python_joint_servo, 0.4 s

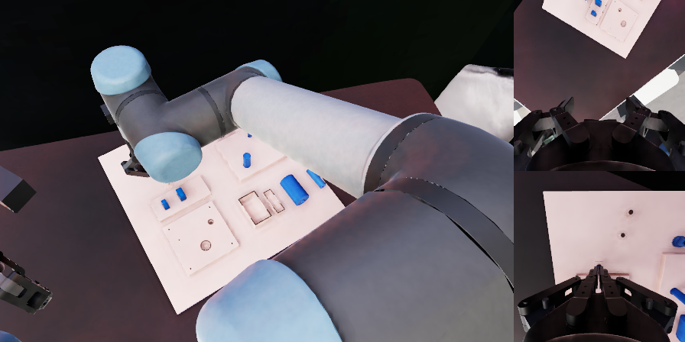R joints -160 -58 92 -124 -90 1, 565 93 59, 0 0 -100, 32 -95 0, 3. L joints -204 -116 117 -89 -91 19, 328 248 289, -3 0 -100, -68 -74 2, 85. Camera 154 2 753, 47 -11 -88, -23 -97 0
right.servo_j([-2.799, -1.021, 1.614, -2.163, -1.571, 0.014])
right.gripper.move(0.003)
left.servo_j([-3.556, -2.021, 2.039, -1.560, -1.581, 0.327])
left.gripper.move(0.085)

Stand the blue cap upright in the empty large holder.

right.servo_j([-2.799, -1.039, 1.601, -2.133, -1.571, 0.014])
right.gripper.move(0.000)
